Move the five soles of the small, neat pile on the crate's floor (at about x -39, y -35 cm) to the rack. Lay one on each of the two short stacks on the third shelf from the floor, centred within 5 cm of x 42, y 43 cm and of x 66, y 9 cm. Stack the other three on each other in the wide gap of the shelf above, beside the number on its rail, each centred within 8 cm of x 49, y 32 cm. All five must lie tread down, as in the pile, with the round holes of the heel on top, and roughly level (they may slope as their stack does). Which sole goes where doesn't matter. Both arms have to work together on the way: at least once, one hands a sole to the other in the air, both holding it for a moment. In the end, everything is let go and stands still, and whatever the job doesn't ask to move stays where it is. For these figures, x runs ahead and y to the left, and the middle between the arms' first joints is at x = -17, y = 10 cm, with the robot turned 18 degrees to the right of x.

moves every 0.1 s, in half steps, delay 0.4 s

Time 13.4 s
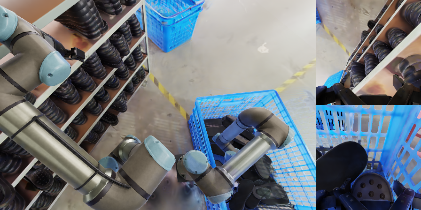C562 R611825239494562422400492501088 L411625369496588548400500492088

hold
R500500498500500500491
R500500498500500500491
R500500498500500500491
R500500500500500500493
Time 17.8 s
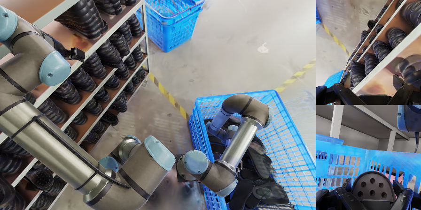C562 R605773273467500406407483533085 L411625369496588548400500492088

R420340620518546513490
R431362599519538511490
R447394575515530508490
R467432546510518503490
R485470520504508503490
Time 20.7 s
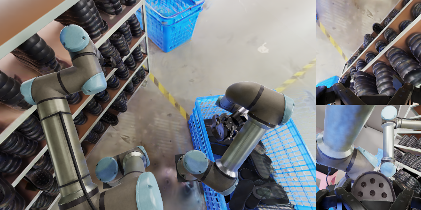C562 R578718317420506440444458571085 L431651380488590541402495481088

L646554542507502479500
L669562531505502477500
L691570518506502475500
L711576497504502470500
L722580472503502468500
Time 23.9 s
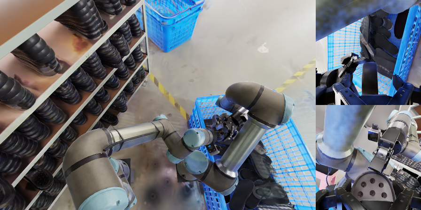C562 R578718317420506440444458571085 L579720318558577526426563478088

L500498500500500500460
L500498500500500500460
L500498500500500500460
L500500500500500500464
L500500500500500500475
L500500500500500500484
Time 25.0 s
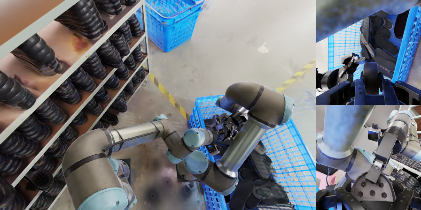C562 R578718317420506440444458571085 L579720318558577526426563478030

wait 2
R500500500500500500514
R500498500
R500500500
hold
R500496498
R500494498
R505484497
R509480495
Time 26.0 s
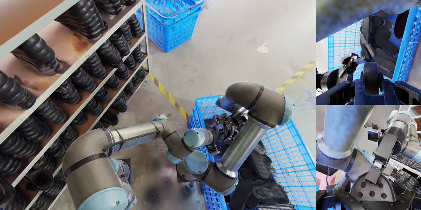C562 R578718317420506440444458571088 L579720318558577526426563478030

R514478498
R516482502
R518484505
R516484502
R520482501
R524482500
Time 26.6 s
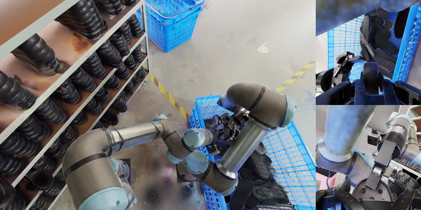C562 R580715317420506440444458571088 L579720318558577526426563478030

R522486499
R523486497
R523484497
R521486497
R520486499
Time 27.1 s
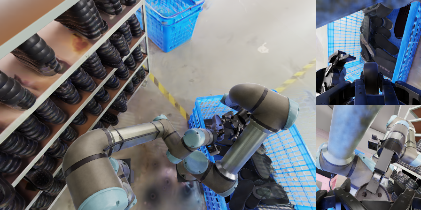C562 R584711317420506440444458571088 L579720318558577526426563478030

R523484497
R522484499
R512492500
R504498501
hold
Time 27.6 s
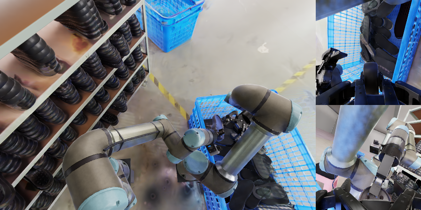C562 R589708316420506440444458571088 L579720318558577526426563478030

hold
L501498510502498500490
L503488537506492499490
L503472579515482496490
L500452621525474494490
L493436655531464492490
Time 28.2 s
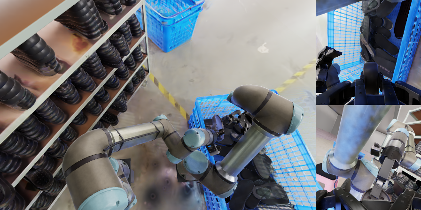C562 R591706316420506440444458571088 L579720318558577526426563478030

L483420682538456491490
L467406697540448490490
L443392706544442486490
L419380706545436484490
L396374697547430483490
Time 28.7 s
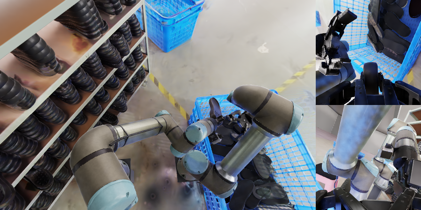C562 R591706316420506440444458571088 L578711341554569549433570476030

L375374678545428482490
L356380653543426480490
L340390626542426478490
L336404595540428476490
L337422567536432477490
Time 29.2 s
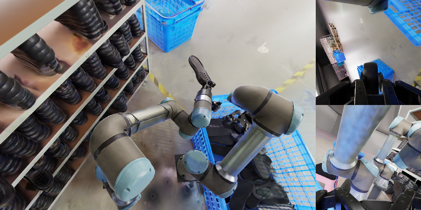C562 R591706316420506440444458571088 L562685387525539589454585475030

L346440544532436476490
L361458524528442478490
L381472509523450479490
L403484500519460483490
L428492495514470488490
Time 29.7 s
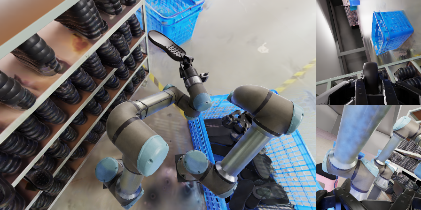C562 R591706316420506440444458571088 L526663411474509596482597486030

L458496498509482493490
L482498499503492496490
L496498501
hold
hold
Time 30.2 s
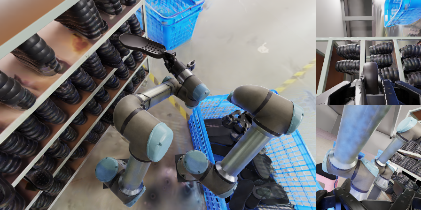C562 R591706316420506440444458571088 L502657413443500582499600499030

hold
L486496516
L451490558500504500490
L406488601500508498490
L377488619498512498490
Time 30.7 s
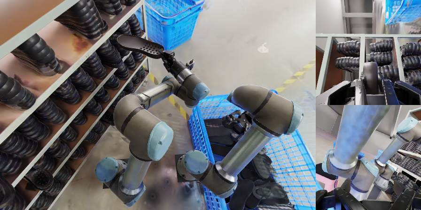C562 R591706316420506440444458571088 L501658413442500581500600500030

L377494605497510495490
L411498570497508495490
L455500532
L489500506
hold
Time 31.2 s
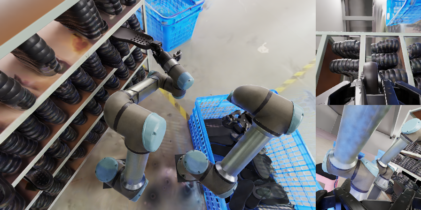C562 R591706316420506440444458571088 L484655430446501584501600499030

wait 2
L463506529498500498490
L374520585495498491490
L290536623490496484490
L299536602490496484490
L390522548495498491490
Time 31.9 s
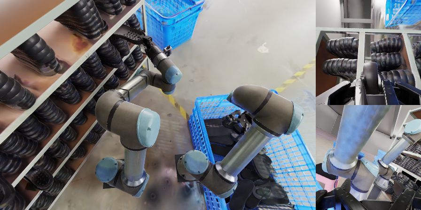C562 R591706316420506440444458571088 L475655437448503585503600498030

L470506512
hold
hold
hold
hold
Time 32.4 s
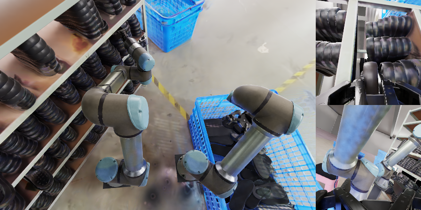C562 R591706316420506440444458571088 L443661455447512584511599493030

R500506498
R504522488503496496500
R508548475505492495500
R512576459507488493500
R514598447509484493500
R518618436512482490500
R521636426512478488500
R524650419512476486500
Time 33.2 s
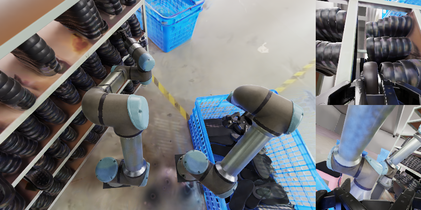C562 R592712313422510438440458568088 L443661455447512584511599494030

R525660411513474484500
R526666407513474482500
R526670403511472479500
R529668401511470477500
R529664401511470477500
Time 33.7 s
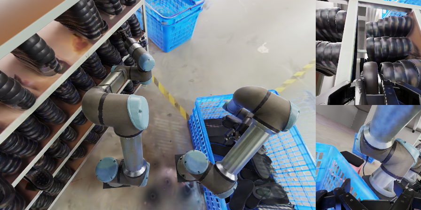C562 R596741297435523427426458553088 L443661455447512584511599493030

R528656403509472477500
R526646407507474477500
R523634410508474475500
R521620414506476475500
R518606420505478477500
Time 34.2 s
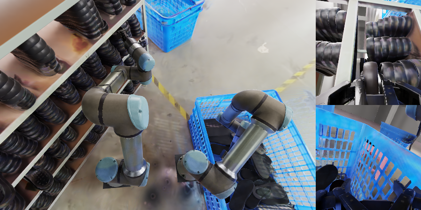C562 R603780275459541419410469530088 L443661455447512584511599493030

R515590427503480478500
R511574437503482480500
R510560445501486482500
R506546456500490486500
R503532466499492490500
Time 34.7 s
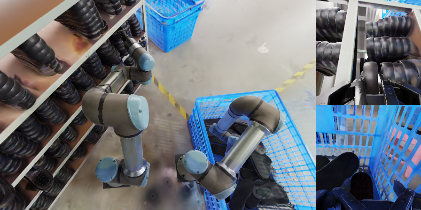C562 R609809256485552416401487510088 L443661455447512584511599493030

R499518478501494496500
R498506488
R497500495
hold
hold
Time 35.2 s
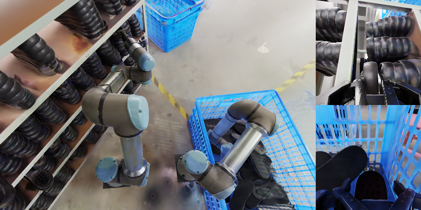C562 R611821246500554416400500500088 L443661455447512584511599493030

hold
R498504502501502504500
R498516512510506516500
R502528527522510530500
R509530538533510537500
R515522539534508533500
R516512529525504522500
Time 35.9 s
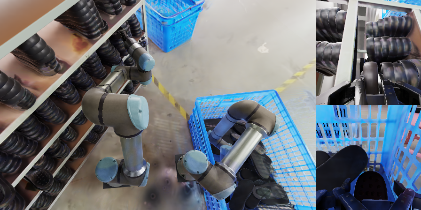C562 R611821246499555416400498500088 L443661455447512584511599493030

R510506514513502510500
R503502505
hold
hold
hold
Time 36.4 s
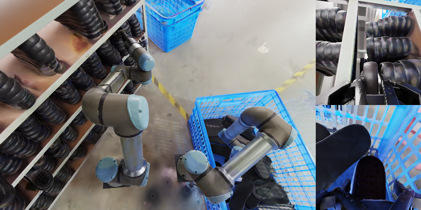C562 R613826252480568430403475503088 L443661455447512584511599493030

hold
R502506500
R502514498
R501520496
R499520494
R497524493
R497530493
R497522493
R490512497
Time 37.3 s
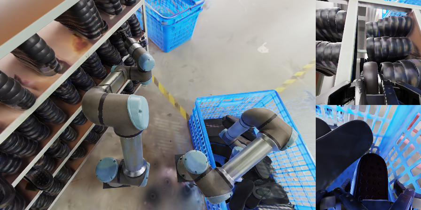C562 R613829253480569431403474502088 L443661455447512584511599493030

R482504497
R476504497
R476504497
R474502496
R474502496
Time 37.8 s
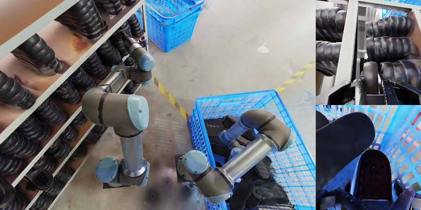C562 R613833252480569431403475502088 L443661455447512584511599493030

R478500497
R492492499
R502484500
R506474503
R504470503
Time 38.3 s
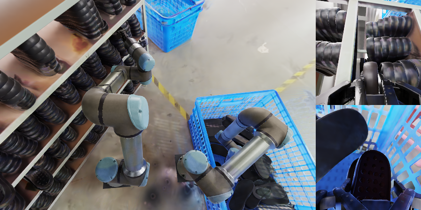C562 R608833252480569431403475502088 L443661455447512584511599493030

R499466504
R499468504
R497478504
R500490500
hold
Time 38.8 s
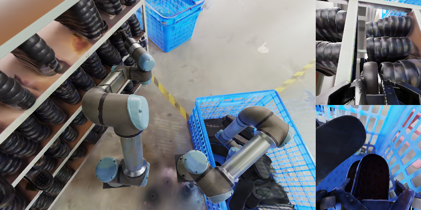C562 R608829252480569431403474502088 L443661455447512584511599493030

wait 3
R498500498496500499500
R495498491489500494500
R490494484477502489500
R487488476468502483500
R490486472465502479500
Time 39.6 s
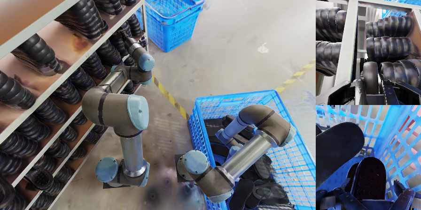C562 R608825253480569431403474503088 L443661455447512584511599493030

R496484473465500475500
R502484476467498475500
R503484482473496478500
R502490488484496486500
R501496494493498493500
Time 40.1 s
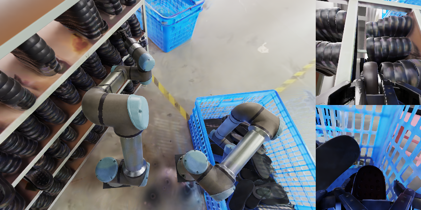C562 R606823249486556418401487508088 L443661455447512584511599493030

R499498496
hold
hold
hold
R495508493500500502500
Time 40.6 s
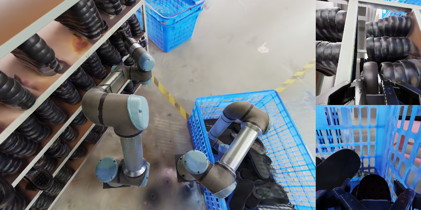C562 R607821246495544410400501507088 L443661455447512584511599493030

R493516491497500504500 L500502500
R492522489497502506500 L500504500498500498490
R492522489497502506500 L500504500
R492520489499502506500 L500504500
R492522489499502506500
R497520481499502506500 L498502498
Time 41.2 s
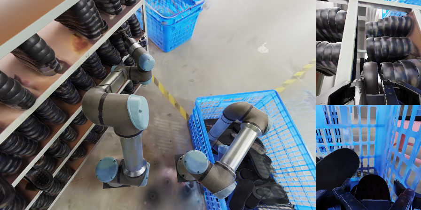C562 R606822245494543410400500507088 L443661455447512584511599493030

R500516474499502508500
R504512470501502508500 L498502498500500498490
R503508480501502506500
R501512482503500505500 L498502500
R501516480505500505500
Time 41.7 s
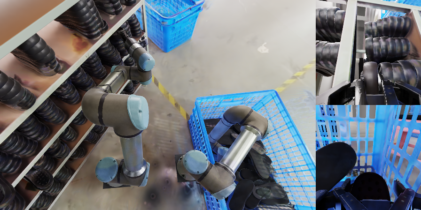C562 R605827241490542410400495508088 L443662455447513584512599493030

R501516482509502505500 L500502500498500498490
R499512492512502504500 L500504500
R498506502512502500500
R494504501512502500500 L498502500
R498506500513502494500 L500502500
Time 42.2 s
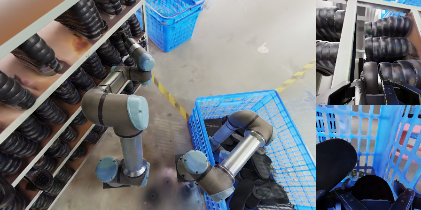C562 R605830236488543411401490509088 L443662455447513584513599493030

R500510500514500488500
R502510500513498482500 L500504500
R504510501511498481500 L500506500
R506508501508498485500 L500504500498500498521
R506506501508498489500 L500502500498500498521
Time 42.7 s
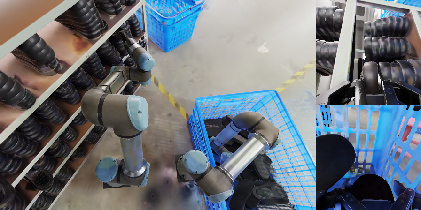C562 R604831235487552415401490509088 L443663455447514584514599492030

R504502501505498495500 L500500500500500498521
R504500503 L500500500500500500512
R504500503500500500490 L511502496
R502500502500500500490 L522504489
R502500502500500500491 L524498487
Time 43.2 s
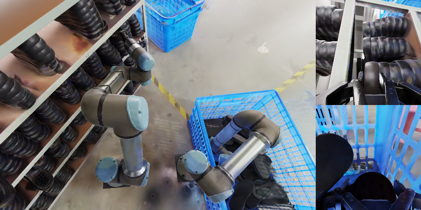C562 R604833235494559419400501508088 L443663455448515584515599492044

R502500500500500500493 L524496485
R502500500500500500493 L526496486
R502500500500500500493 L526498486
L524496485
L524496485
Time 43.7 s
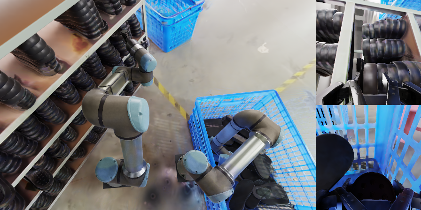C562 R605833235495559419400501507085 L446663453447515584515599491050

R500502500 L526494486
L518496490
R500498502 L516496490
R499496504498502502490 L516496490
R499494504 L518496488
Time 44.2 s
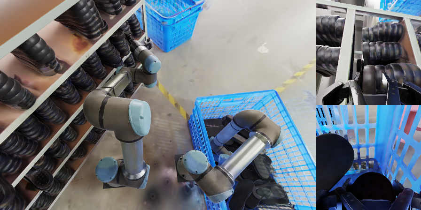C562 R605833235495559420400501507085 L451663450447515584515599491050

R497492504495502503490 L516496490
R496494501 L513496492
R495488505493502507490 L511486494
R495482509492502511490 L507474495
R495484507493502509490 L504476499
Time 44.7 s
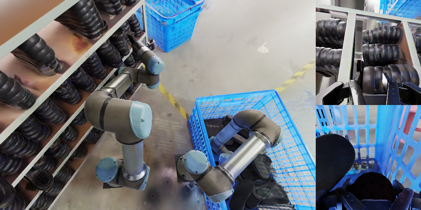C562 R605833236494558419400500508085 L455662448447515584515599491050

R497482508493502507490 L504476499
R499478510491502507490 L504472499
R497482508491502507490 L504476499
R496494501 L502486498
R496500497 L502498498
